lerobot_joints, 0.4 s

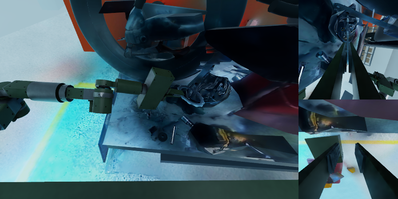R joints 73 36 -45 -130 131 84 63, 263 -410 223, 0 0 -100, -10 -99 0, 31. L joints 15 77 0 -109 -40 32 -133, 495 -123 136, 21 -89 -41, 17 -38 91, 3. Torso joints 427. Base. Head 0 52. Camera 141 -2 556, 61 -1 -79, -1 -100 0
{"right_j1.pos": 73.4, "right_j2.pos": 36.2, "right_j3.pos": -45.2, "right_j4.pos": -130.0, "right_j5.pos": 130.9, "right_j6.pos": 84.0, "right_j7.pos": 63.1, "right_grip.pos": 36, "left_j1.pos": 15.0, "left_j2.pos": 77.3, "left_j3.pos": 0.1, "left_j4.pos": -109.1, "left_j5.pos": -40.3, "left_j6.pos": 32.1, "left_j7.pos": -133.4, "left_grip.pos": 4, "t1.pos": 427.1, "forward.pos": 0.0, "left.pos": 0.0, "turn_left.pos": 0.0, "pan.pos": 0.0, "tilt.pos": 51.9}

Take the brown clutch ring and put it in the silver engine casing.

{"right_j1.pos": 73.4, "right_j2.pos": 36.2, "right_j3.pos": -45.2, "right_j4.pos": -130.0, "right_j5.pos": 130.9, "right_j6.pos": 84.0, "right_j7.pos": 63.1, "right_grip.pos": 35, "left_j1.pos": 15.5, "left_j2.pos": 78.6, "left_j3.pos": -0.1, "left_j4.pos": -107.1, "left_j5.pos": -38.7, "left_j6.pos": 32.3, "left_j7.pos": -135.3, "left_grip.pos": 0, "t1.pos": 427.1, "forward.pos": 0.0, "left.pos": 0.0, "turn_left.pos": 0.0, "pan.pos": 0.0, "tilt.pos": 51.9}
